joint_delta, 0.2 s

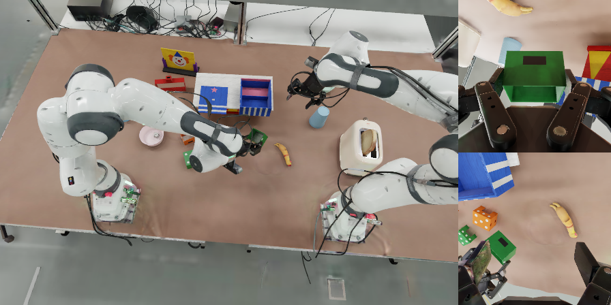R joints 35 -19 -8 -142 21 125 25, 360 -258 276, -12 32 -94, -16 -94 -30, 85. L joints -71 18 -4 -127 129 149 12, 229 -94 164, 58 -63 -52, 56 77 -31, 66. Camera -292 -4 1190, 40 2 -92, 8 -100 2

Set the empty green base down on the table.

R485513512515378495475500 L507554526562406605692460
